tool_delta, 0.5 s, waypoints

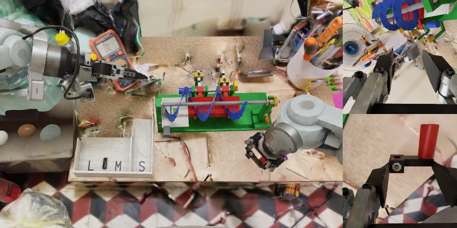R 225 793 251, -5 100 8, 61 10 -78, 50. L -81 613 402, 87 49 12, -47 72 50, 35. Camera 844, -1 90 44, 100 1 0

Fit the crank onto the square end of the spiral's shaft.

R594477414521510539459 L500500500500500500501
